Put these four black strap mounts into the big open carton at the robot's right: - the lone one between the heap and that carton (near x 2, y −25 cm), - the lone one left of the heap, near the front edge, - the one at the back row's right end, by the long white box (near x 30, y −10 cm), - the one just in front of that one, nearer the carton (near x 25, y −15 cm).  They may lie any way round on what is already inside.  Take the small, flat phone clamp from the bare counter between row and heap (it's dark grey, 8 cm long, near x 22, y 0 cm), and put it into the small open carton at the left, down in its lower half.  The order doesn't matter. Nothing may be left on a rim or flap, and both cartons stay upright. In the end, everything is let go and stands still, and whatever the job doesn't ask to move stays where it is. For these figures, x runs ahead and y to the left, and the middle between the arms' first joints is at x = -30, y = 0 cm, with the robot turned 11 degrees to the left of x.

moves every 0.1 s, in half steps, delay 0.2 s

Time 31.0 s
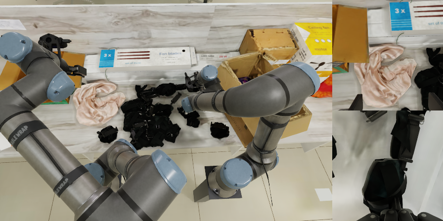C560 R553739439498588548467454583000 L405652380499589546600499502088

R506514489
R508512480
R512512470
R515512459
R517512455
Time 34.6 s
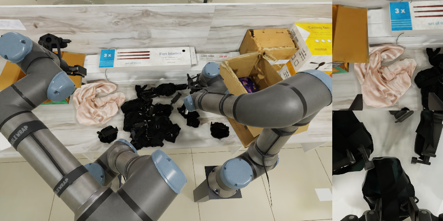C560 R557737428504595532470471591041 L405652380499589546600499502088

R501526499487504496506
R501526499493502499500
R501526499
R501526499
R501524501
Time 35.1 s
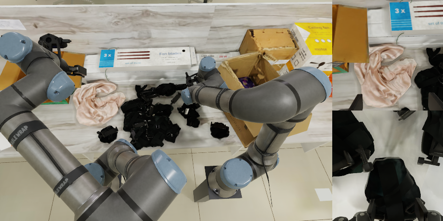C560 R558740427508597523471480594058 L405652380499589546600499502088

R501522499
R501522499
R501520499
R501518499
R503516497
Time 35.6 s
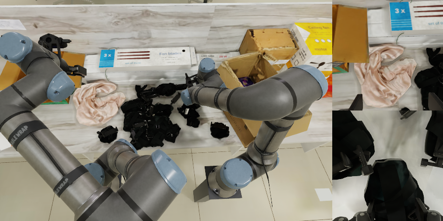C560 R557743428507597523472480594058 L405652380499589546600499502088

R503516497
R503514497
R501514499
R501514499
R501514499
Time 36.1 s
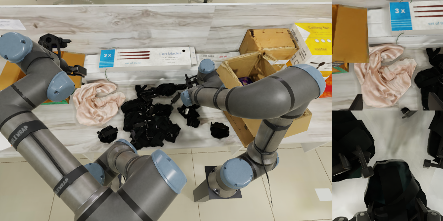C560 R557745428507597523472480594058 L405652380499589546600499502088

R501514499
R503512497
R503512497
R503512497
R503514497
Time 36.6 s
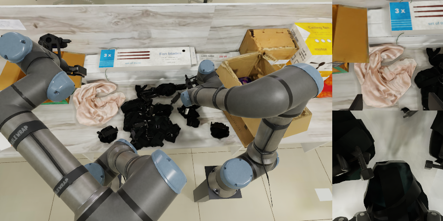C560 R557746428507597523472480594058 L405652380499589546600499502088

R501512499
R501510499
R501508499
R501506499
R503506497
